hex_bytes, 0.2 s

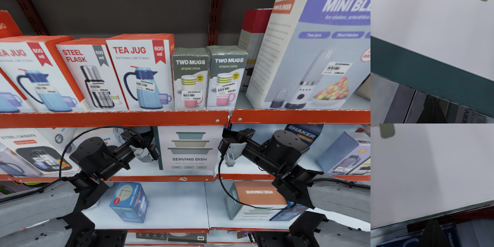R 128 330 351, -65 0 76, 23 -95 20, 0. L -115 330 348, 64 -7 77, 33 92 -19, 0. Camera 883, 0 64 77, 100 1 0

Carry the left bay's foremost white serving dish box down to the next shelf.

9077EA6D886E8B67B5FFF91D82B70B7A1853831FFF
